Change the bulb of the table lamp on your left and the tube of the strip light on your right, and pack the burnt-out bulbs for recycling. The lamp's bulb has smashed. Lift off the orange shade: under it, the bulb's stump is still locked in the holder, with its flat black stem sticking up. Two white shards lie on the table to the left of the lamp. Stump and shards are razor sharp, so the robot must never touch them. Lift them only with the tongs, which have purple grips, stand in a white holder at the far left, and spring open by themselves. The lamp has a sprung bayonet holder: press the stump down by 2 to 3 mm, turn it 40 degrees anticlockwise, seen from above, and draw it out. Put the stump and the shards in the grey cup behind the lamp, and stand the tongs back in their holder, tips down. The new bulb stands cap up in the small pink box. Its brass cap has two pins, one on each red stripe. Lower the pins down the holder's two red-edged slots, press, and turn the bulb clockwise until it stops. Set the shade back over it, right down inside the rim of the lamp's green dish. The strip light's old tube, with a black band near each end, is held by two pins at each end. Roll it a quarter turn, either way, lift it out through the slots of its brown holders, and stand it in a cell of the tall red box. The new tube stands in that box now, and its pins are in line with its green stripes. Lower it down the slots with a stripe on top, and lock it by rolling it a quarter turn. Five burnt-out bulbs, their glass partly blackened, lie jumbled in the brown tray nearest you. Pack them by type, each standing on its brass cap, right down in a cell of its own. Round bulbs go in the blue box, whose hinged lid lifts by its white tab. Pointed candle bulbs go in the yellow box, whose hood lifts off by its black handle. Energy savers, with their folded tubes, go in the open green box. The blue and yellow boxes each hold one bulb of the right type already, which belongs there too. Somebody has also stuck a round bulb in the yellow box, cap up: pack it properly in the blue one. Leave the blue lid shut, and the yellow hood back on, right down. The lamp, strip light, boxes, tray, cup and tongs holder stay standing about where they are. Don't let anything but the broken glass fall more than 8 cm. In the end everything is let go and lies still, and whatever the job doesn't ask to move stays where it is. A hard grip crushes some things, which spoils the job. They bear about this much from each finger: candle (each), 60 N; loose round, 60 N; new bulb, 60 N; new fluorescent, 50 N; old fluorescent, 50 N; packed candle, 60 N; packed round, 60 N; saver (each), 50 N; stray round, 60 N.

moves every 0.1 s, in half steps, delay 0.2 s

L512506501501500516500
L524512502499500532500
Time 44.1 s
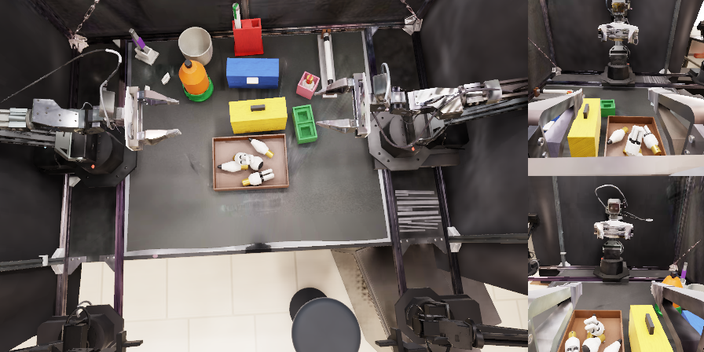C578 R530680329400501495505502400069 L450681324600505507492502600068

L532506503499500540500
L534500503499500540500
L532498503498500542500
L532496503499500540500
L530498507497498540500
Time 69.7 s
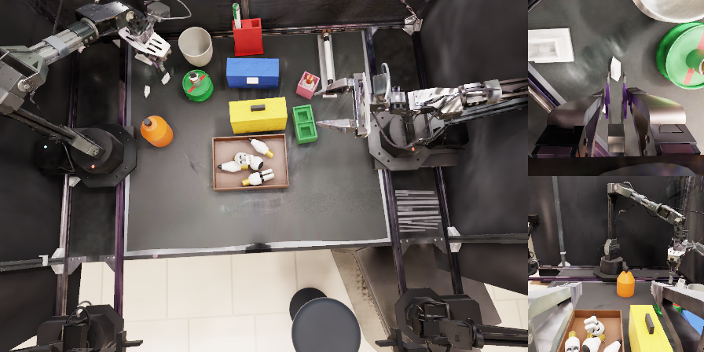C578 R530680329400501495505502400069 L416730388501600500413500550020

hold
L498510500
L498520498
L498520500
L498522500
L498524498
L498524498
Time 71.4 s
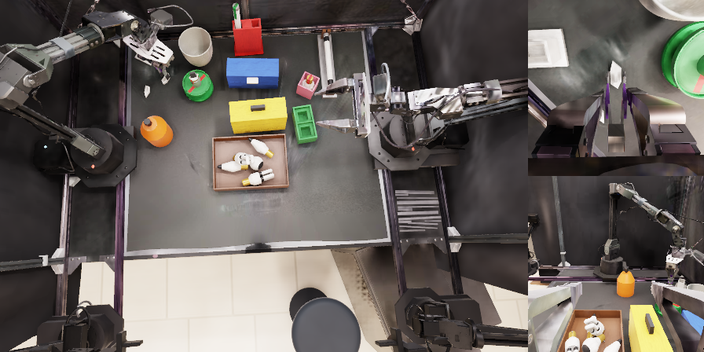C578 R530680329400501495505502400069 L416737388501600501413500550020

L498506500500500500480
L498502500500500500490
L496502498498500502490
L496502498498500502490
L496502498
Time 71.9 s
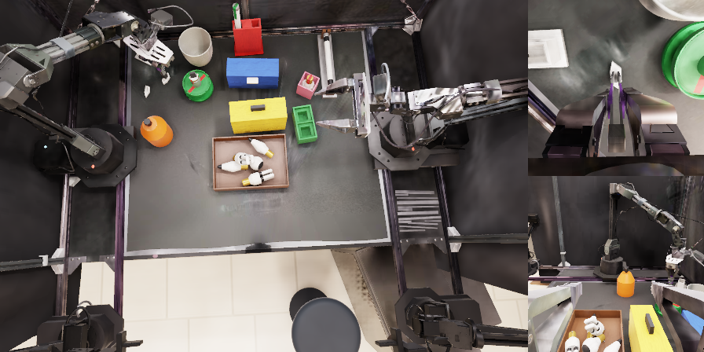C578 R530680329400501495505502400069 L416738388501600501413500550011

L498502500
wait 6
L505466506504500496490
L507436511508500495490
L518408520508500495490
L528396523508500495490
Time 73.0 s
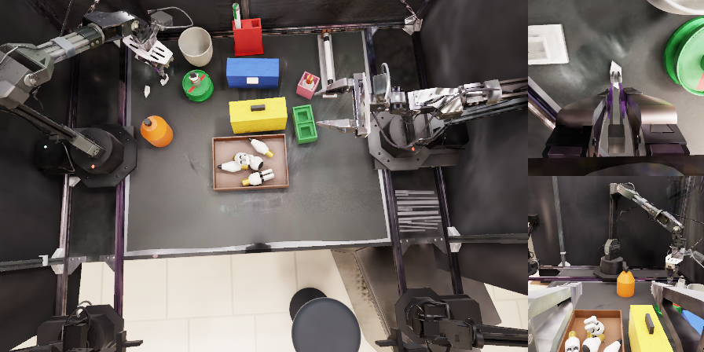C578 R530680329400501495505502400069 L415736387500600499413500550011

L540392522506502497490
L550386522504502496490
L564388528504502496490
L571396534
L579428537
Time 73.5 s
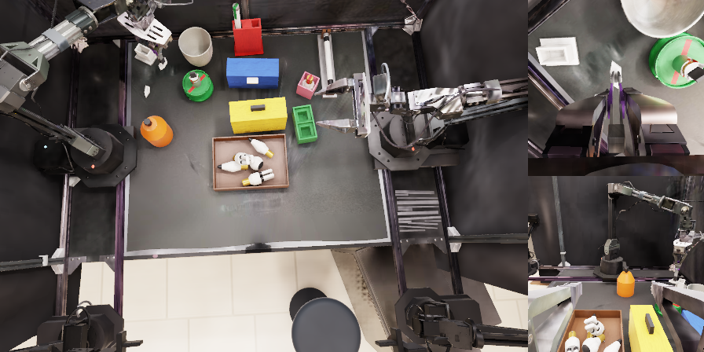C578 R530680329400501495505502400069 L420717392499600500413499550011

L583454539
L566472528503502494490
L568478528505502494490
L575480533505500494490
L568480526505502494490
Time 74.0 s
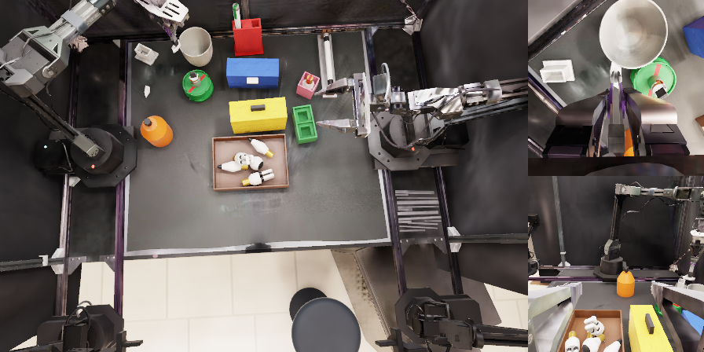C578 R530680329400501495505502400069 L434708401499600500413499550011

L562486521505502494490
L556488521505500494490
L541514512
L528536500502502496490
L518552496
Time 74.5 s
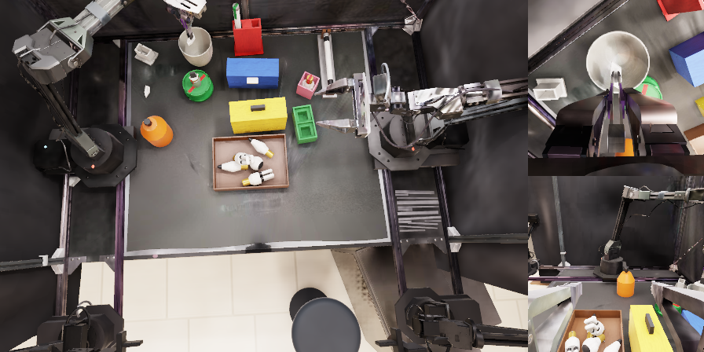C578 R530680329400501495505502400069 L444711407499600500413499550011

L515564493
L513538493
L513532493
L513532493
L513534493
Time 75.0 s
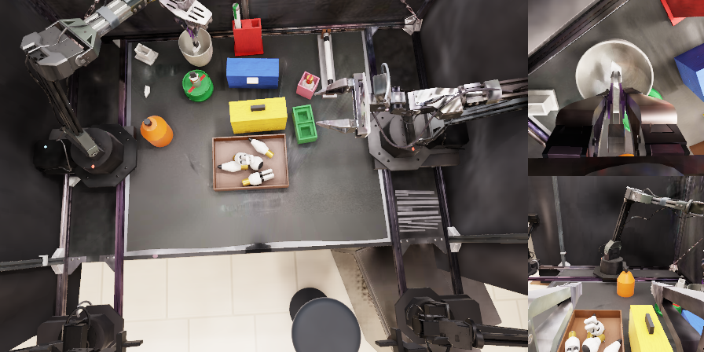C578 R530680329400501495505502400069 L445723407499600500413499550011

L513518493
L513512493
L513510493
L513510493
L513508493
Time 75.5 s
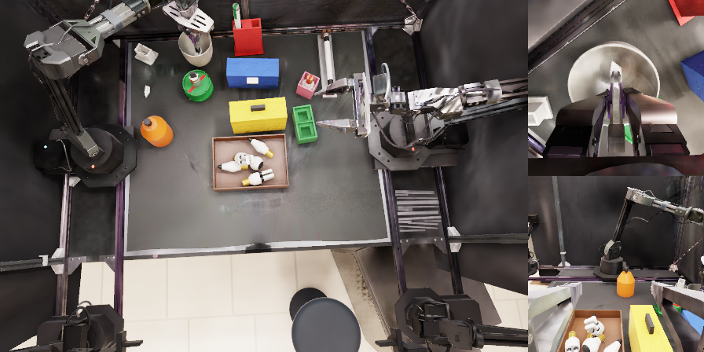C578 R530680329400501495505502400069 L445731407499600500413499550011

L513506493
L512504495
L512504495
L512504495
L513498493
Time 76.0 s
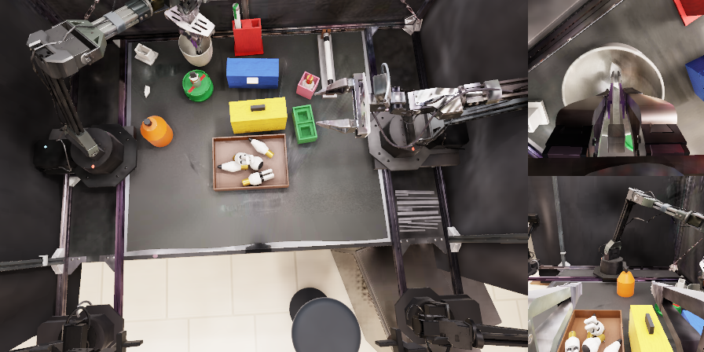C578 R530680329400501495505502400069 L445735407499600500413499550011

L512490495
L512488495
L512488495
L512486495
L512486495
L510486495
L506488497
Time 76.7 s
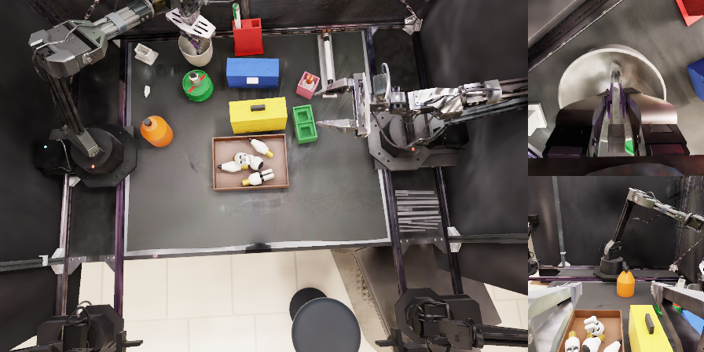C578 R530680329400501495505502400069 L446736406499600500414499550011

L504488498
L502488500
L502490500
L500494500
hold
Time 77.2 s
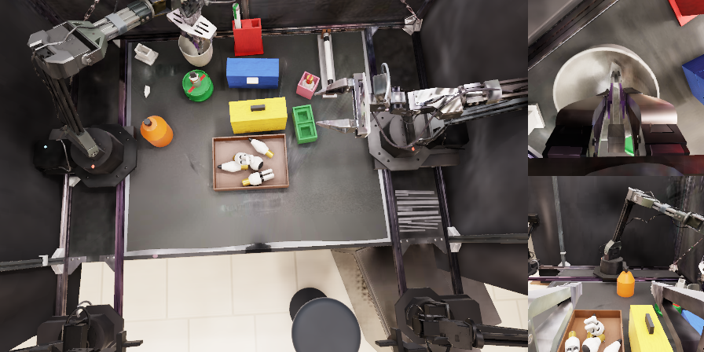C578 R530680329400501495505502400069 L447735406500600501414500551011

hold
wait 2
L500500502500498500514
L500500502500498500509
L500500502500500500505
hold
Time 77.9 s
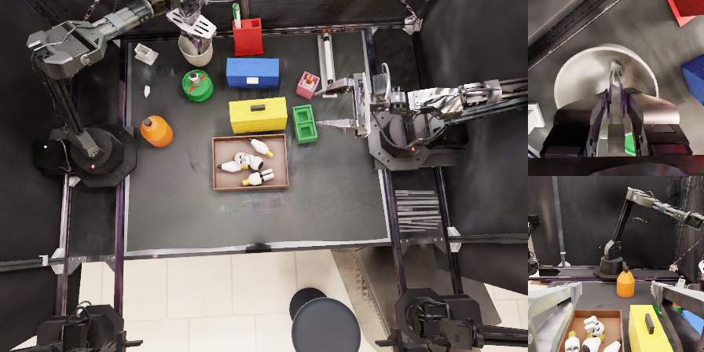C578 R530680329400501495505502400069 L447735406500600501413500550022

hold
hold
L504458504502500498500
L505416508504500496500
L507394507506500495500
L504396504506500495500
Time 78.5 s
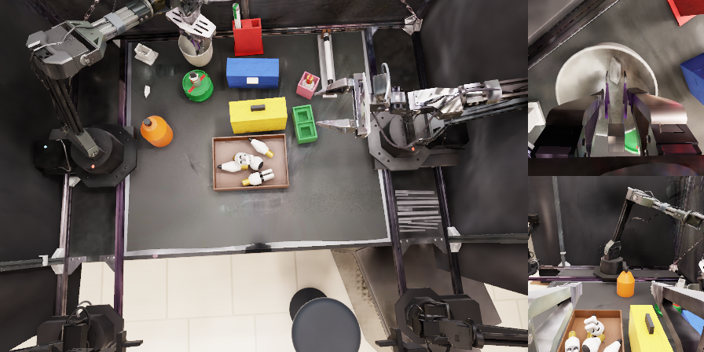C578 R530680329400501495505502400069 L447730406500600501413500550021

L502404500
L502408500
L500418500
L498430498
L481462488500496500500
